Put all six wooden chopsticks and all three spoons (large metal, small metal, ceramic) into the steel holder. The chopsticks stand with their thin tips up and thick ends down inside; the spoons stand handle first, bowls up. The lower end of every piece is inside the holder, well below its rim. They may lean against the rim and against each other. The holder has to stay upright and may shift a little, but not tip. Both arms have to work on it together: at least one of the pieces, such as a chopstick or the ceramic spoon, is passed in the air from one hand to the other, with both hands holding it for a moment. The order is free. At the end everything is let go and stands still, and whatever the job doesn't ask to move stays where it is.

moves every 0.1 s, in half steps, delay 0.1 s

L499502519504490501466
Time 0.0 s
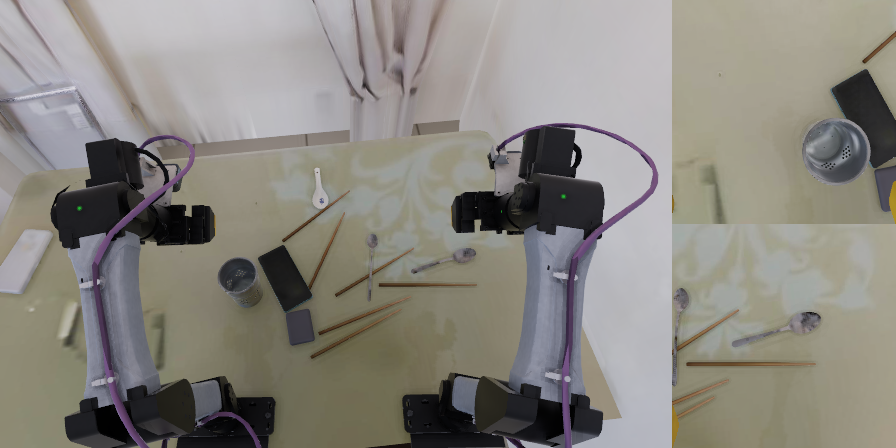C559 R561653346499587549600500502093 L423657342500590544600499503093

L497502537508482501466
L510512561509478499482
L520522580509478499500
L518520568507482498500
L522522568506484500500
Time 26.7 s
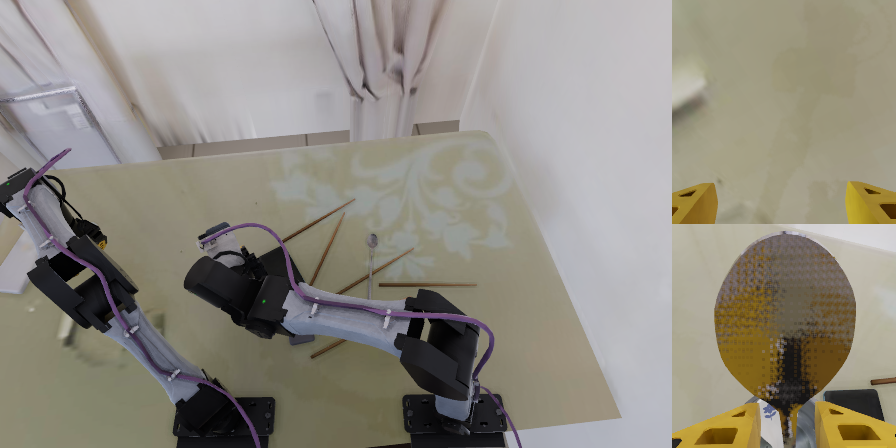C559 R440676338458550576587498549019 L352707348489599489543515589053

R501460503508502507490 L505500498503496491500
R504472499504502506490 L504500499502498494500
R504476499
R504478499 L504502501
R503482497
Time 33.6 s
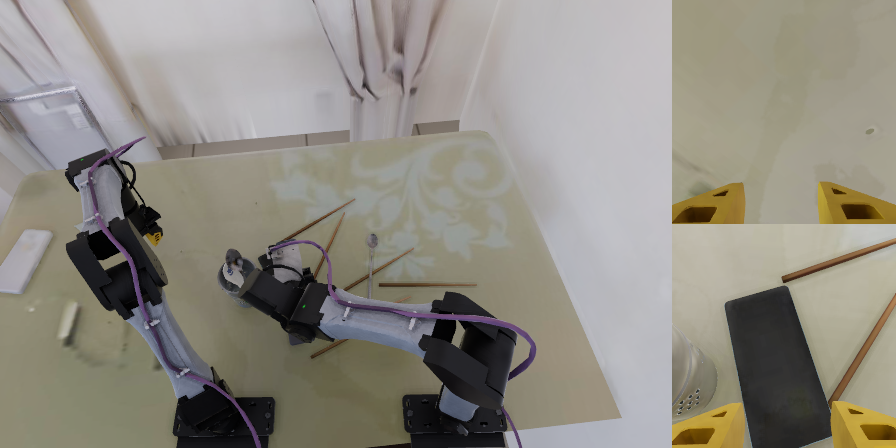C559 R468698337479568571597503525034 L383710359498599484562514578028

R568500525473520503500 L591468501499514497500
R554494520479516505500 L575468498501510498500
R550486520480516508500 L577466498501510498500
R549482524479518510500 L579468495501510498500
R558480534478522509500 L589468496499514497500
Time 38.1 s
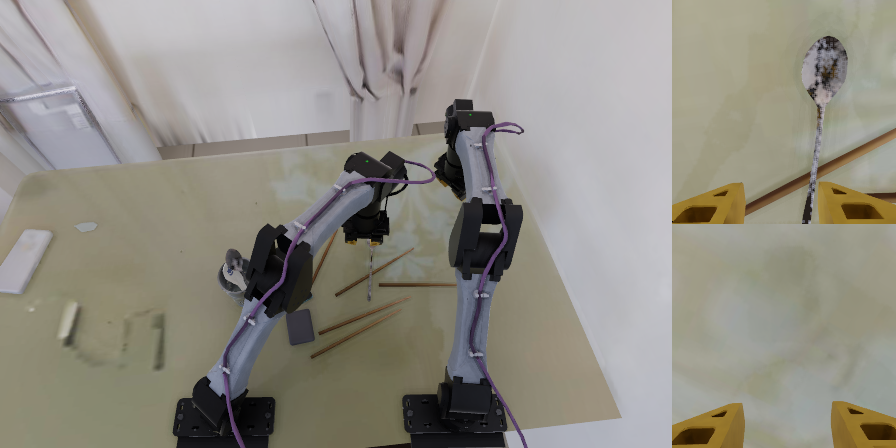C559 R566709399514598510560500420034 L508713363499600497600501495028

R510512489490508509500 L514502492500502500500
R512512491492508510500 L515502488
R515514493492510510500 L519502488500504500500
R516516491492510510500 L521502490
R512514491492508510500 L517502494
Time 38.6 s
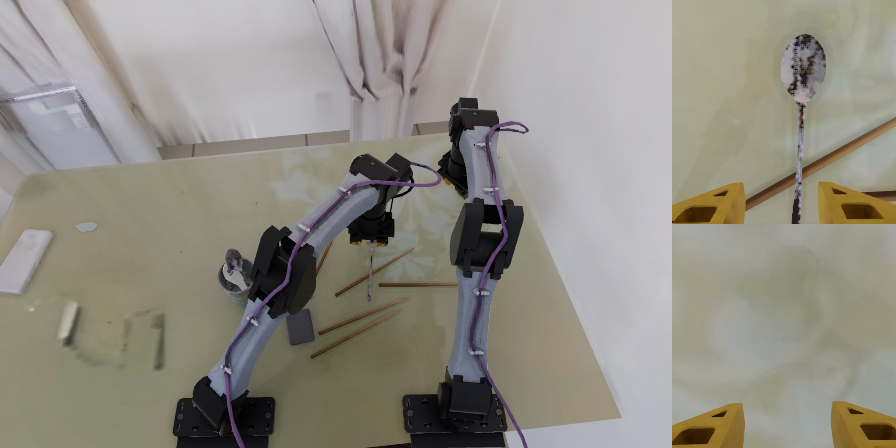C559 R568709400514598511558501419034 L511713363499600498600501494028

R507514486490506509500 L511500493
R501512485490506509500 L503500492
R500512483490506509500 L501500492
R500512483490504509500 L501500492
R500512483490504509500 L501500492
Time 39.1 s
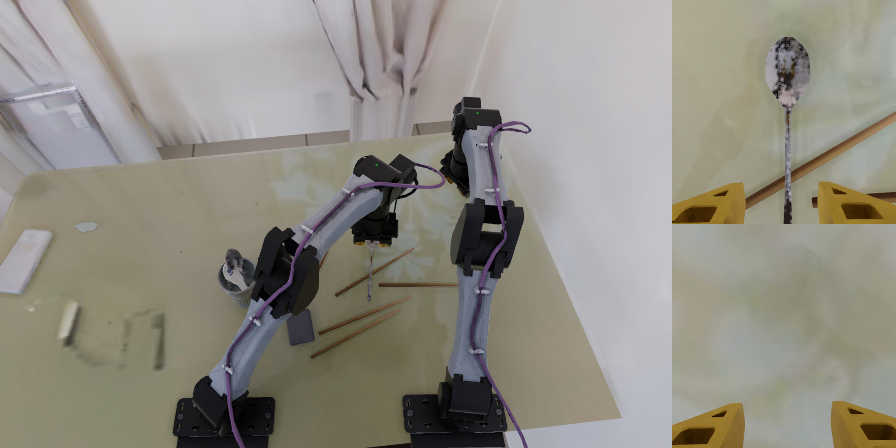C559 R569710401514598511557501418034 L513714363500600499600500493028

R501510485491504507500 L500500494
R500506489494504504500 L499500496
R498502493 L498500495
R497500497 L497500497
L497500497
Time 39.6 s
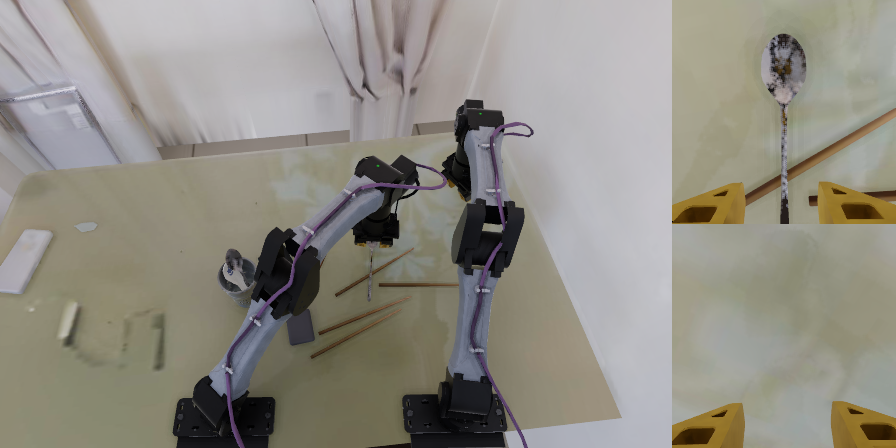C559 R570711399510599507555500417034 L513714362500600499600500493028

L497500497
hold
hold
hold
hold
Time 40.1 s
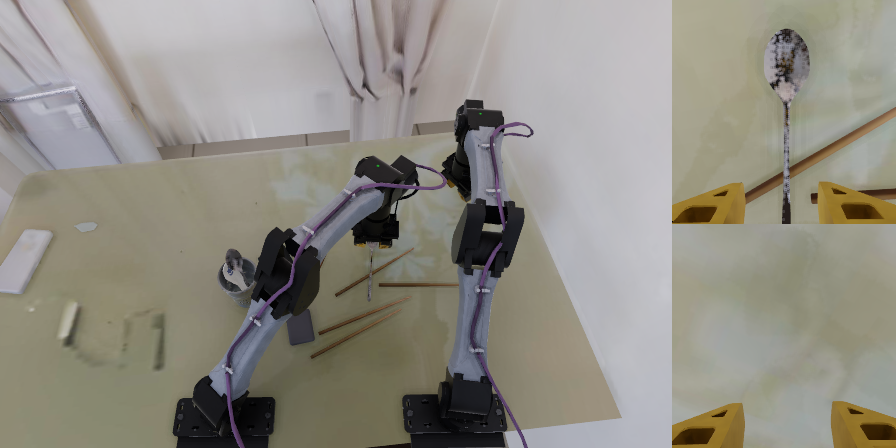C559 R570711399510599507555500416034 L513714362499600498600501493028

L512512513507502494500
L524524528512502490500
L520544522512502491500
L513554516508502495500
R501496503 L509542510506502496500
R501496503 L511528510507502494500
R501496503 L509524510507502494500
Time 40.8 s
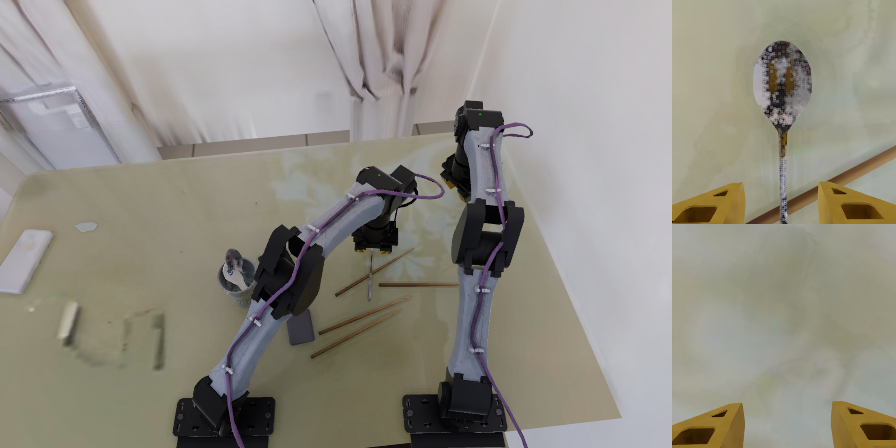C559 R569712399510599506555499416034 L513722363499600499600501493028

R501496503 L503530503
R501496503 L503524503503502497500
R501494503 L504516506506502496500
R501494503 L507510509506502496500
R501496503 L504512506505502498500
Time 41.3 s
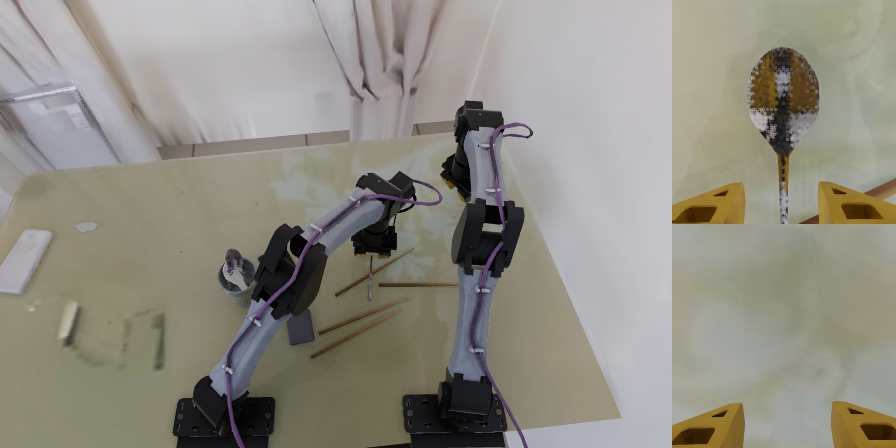C559 R569712399510599506555499416034 L513727362499600498600501493028

R501496503 L503510503
R501496503 L503514503
R501496503 L500514500501502498500
R501496503 L497512501
R501496503 L499510502
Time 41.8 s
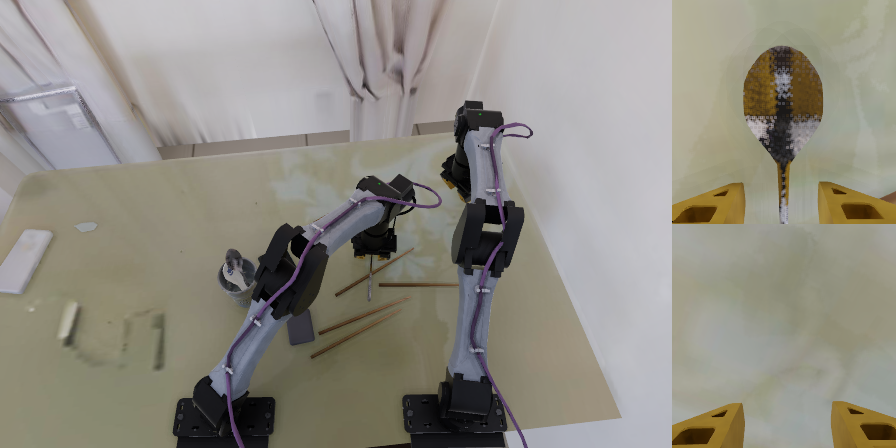C559 R569712399510599506555499416034 L513728362498600498600501493028

R501496503 L499508502
R501496503 L501504504
R501496503 L501504504
R501496503 L501504504
R501496503 L501504504
R501496503 L499504504
R501496503 L499504504
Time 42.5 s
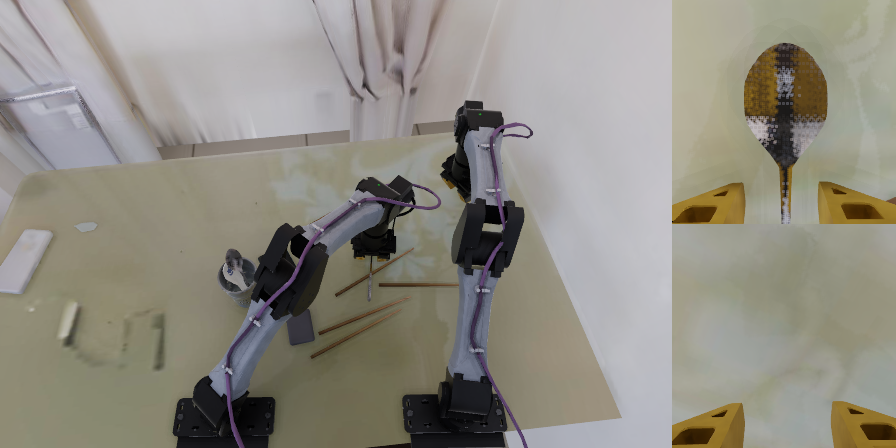C559 R569712399510599506555499416034 L513729361499600498600501493028

R502496501 L499504504
R501496503 L499504504
R502496501
R500496500
hold
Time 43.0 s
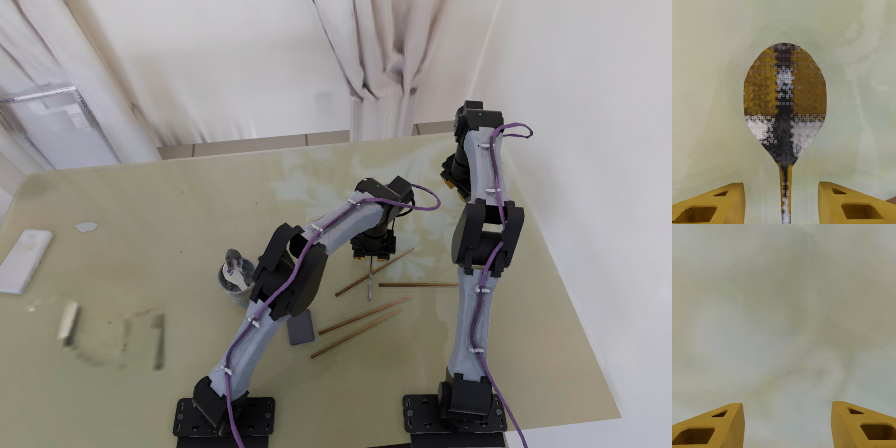C559 R569712399510599506555499416034 L513729361499600498600501492028

L500502500499500502471
L500504500499500502471
L498502499499500502487
L497502501499500502487
L498502499499500502487
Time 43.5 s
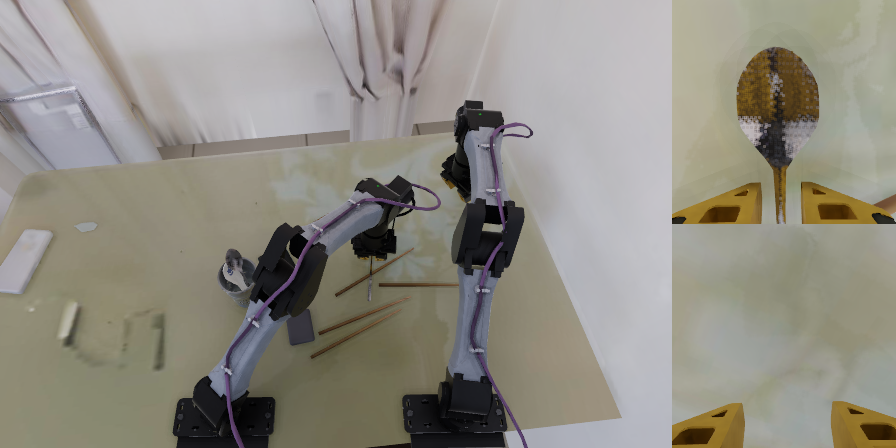C559 R569712399510599506555499416034 L513729362500600499600500492013

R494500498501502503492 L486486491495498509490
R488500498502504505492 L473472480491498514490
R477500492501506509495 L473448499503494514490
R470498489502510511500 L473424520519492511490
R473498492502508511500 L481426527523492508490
